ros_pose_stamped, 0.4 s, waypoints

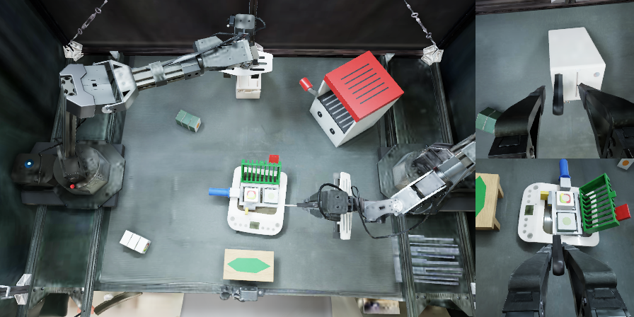R -101 -137 142, 11 77 -63, 99 -5 12, 9. L 267 31 150, 39 2 -92, -1 -100 -2, 38. Camera -250 27 990, 30 1 -95, 2 -100 0
right_pose: {position: {x: -0.1015, y: -0.1365, z: 0.1416}, orientation: {x: -0.635, y: -0.642, z: -0.345, w: 0.254}}
right_gripper: {position: 0.0093}
left_pose: {position: {x: 0.2667, y: 0.0314, z: 0.1503}, orientation: {x: -0.980, y: 0.005, z: -0.200, w: 0.010}}
left_gripper: {position: 0.0378}

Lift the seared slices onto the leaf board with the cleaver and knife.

right_gripper: {position: 0.0000}
left_pose: {position: {x: 0.2673, y: 0.0328, z: 0.1497}, orientation: {x: -0.980, y: 0.003, z: -0.200, w: 0.011}}
left_gripper: {position: 0.0340}
